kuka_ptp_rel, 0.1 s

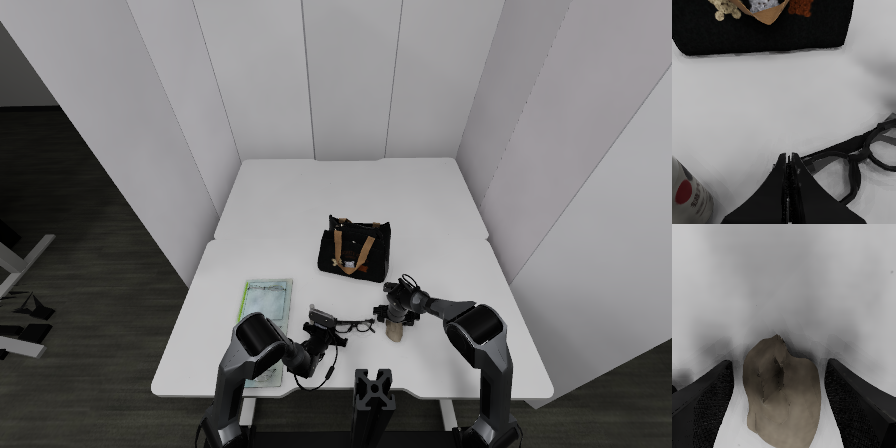R joints 27 115 -66 -13 40 48, 338 -142 16, 15 -4 -99, -16 -99 1, 65. L joints -49 114 -32 -28 -52 6, 322 59 35, 78 -36 -51, -40 -91 2, 0. Camera -126 27 973, 69 2 -72, 1 -100 -2

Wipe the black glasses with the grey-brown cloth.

R: PTP_REL {A1 -0.09, A2 -0.06, A3 0.09, A4 -0.05, A5 -0.09, A6 -0.18}
R: GRIP(63.7)
